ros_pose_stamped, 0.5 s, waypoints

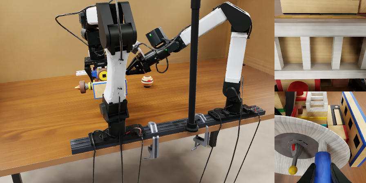R 232 135 173, 16 86 -49, 98 -19 0, 17. L 195 263 170, 0 -7 -100, -15 -99 7, 63. Camera -722 420 517, 87 -30 -40, -33 -95 -1
right_pose: {position: {x: 0.2323, y: 0.1353, z: 0.1728}, orientation: {x: -0.665, y: -0.550, z: -0.388, w: 0.323}}
right_gripper: {position: 0.0167}
left_pose: {position: {x: 0.1947, y: 0.2632, z: 0.1696}, orientation: {x: 0.997, y: -0.075, z: 0.003, w: 0.035}}
left_gripper: {position: 0.0632}

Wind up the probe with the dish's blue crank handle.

right_pose: {position: {x: 0.1510, y: 0.1404, z: 0.1664}, orientation: {x: -0.659, y: -0.571, z: -0.350, w: 0.342}}
right_gripper: {position: 0.0000}
left_pose: {position: {x: 0.2026, y: 0.2582, z: 0.1725}, orientation: {x: 0.996, y: -0.070, z: 0.019, w: 0.048}}
left_gripper: {position: 0.0227}
